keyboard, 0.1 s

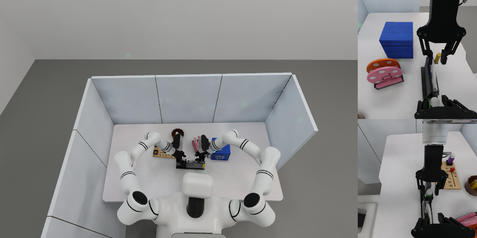R 92 1227 551, -50 87 2, 5 0 100, 25. L 11 1272 561, 54 84 -3, -6 0 -100, 36. Camera 1381, -1 82 57, 100 2 0

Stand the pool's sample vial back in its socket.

L> f3
